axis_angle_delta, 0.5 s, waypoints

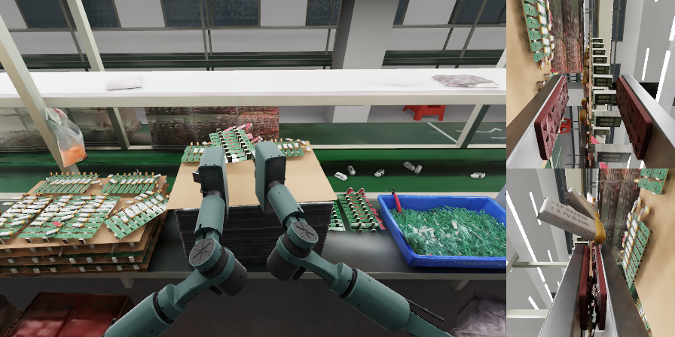R 702 0 389, 96 29 0, 0 0 -100, 2. L 676 89 391, 100 3 0, 0 1 100, 28. Base. Camera 157 1 715, 83 1 -56, 0 -100 -1

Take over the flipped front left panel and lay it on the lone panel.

right position: 0.0 0.0 -0.1; rotation: 0.59 -0.78 0.21 0.5; gripper: 0.0
left position: -1.0 -0.1 0.2; rotation: 0.92 0.39 0.03 0.4; gripper: 2.8
base: 0.0 0.0 0.0
